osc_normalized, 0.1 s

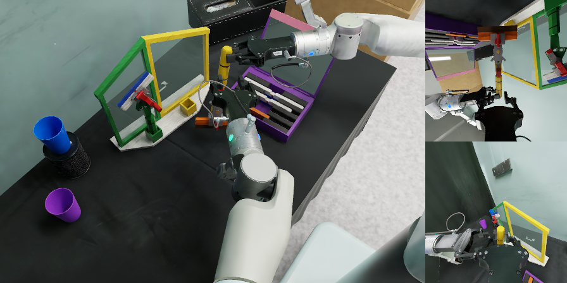R 540 -50 265, 68 74 -5, 70 -66 -26, 22. L 504 -1 243, 71 -68 -18, 71 69 16, 38. Camera 213 419 840, 33 -40 -86, -78 -63 0

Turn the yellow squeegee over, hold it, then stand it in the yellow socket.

[0.000, 0.000, 0.000, 0.000, 0.000, 0.000, 1.00, 0.000, 0.000, 0.000, 0.000, 0.000, 0.000, -0.10]
